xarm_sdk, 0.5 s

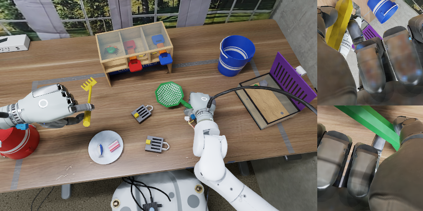R 523 -173 29, 24 4 -97, -79 59 -18, 15, tips -53 -149 231, -51 -173 232, -23 -143 136, -2 -144 133, 17 -150 125. L 449 177 230, 41 -37 -83, 38 -76 53, 14, tips -74 152 216, -76 176 219, -45 148 126, -24 151 123, -4 157 116. Camera 158 3 772, 46 -6 -89, -15 -99 -1
right.set_servo_cartesian([522.6, -172.9, 28.8, -169.7, 9.9, -125.0])
right.set_gripper_position(139)
right.move_thumb(-53.0, -148.9, 231.3)
right.move_index(-50.9, -173.1, 232.3)
right.move_middle(-23.2, -142.5, 136.3)
right.move_ring(-2.2, -144.2, 133.0)
right.move_little(17.5, -150.2, 125.2)
left.set_servo_cartesian([448.9, 176.8, 230.4, 147.7, -9.6, 32.7])
left.set_gripper_position(125)
left.move_thumb(-73.9, 151.5, 216.0)
left.move_index(-75.7, 176.5, 218.6)
left.move_middle(-44.9, 148.0, 125.7)
left.move_ring(-24.1, 150.6, 123.1)
left.move_little(-4.4, 156.8, 115.8)

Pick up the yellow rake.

right.set_servo_cartesian([522.3, -180.4, 13.5, -169.7, 9.9, -125.0])
right.set_gripper_position(355)
right.move_thumb(-59.0, -138.5, 234.1)
right.move_index(-54.9, -184.2, 235.2)
left.set_servo_cartesian([446.7, 135.2, 253.1, 139.4, 9.3, 36.3])
left.set_gripper_position(0)
left.move_index(-75.6, 176.3, 218.6)
